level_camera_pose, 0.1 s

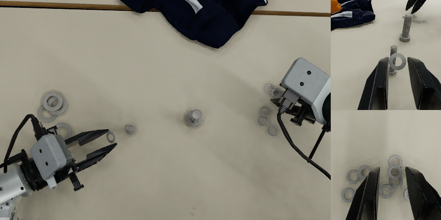R 200 653 115, -51 79 33, 55 1 83, 26. L -98 615 32, 86 25 45, 48 -7 -87, 19. Camera 683, 0 99 13, 100 0 0
R550663279449579533555501583026 L475654258586525545548493413019

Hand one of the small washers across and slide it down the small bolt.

R552663279453582533558501582026 L475654258584527548550499413000
